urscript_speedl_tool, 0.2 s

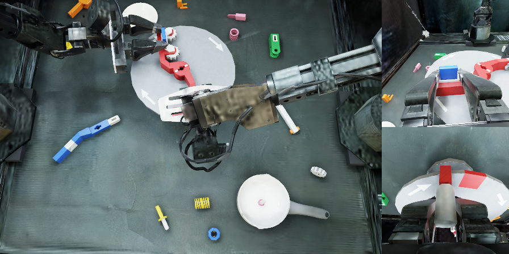R 4 650 294, -7 88 47, -99 0 -14, 12. L -66 622 424, 98 11 14, 14 1 -99, 29. Camera 776, 0 95 33, 100 0 0

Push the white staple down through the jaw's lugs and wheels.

speedl(in_tool([0.002, 0.006, -0.006, -0.02, -0.01, -0.03]), a=5) # right
rq_move(255) # right
speedl(in_tool([-0.007, -0.003, 0.000, 0.00, -0.05, -0.03]), a=5) # left
rq_move(85) # left
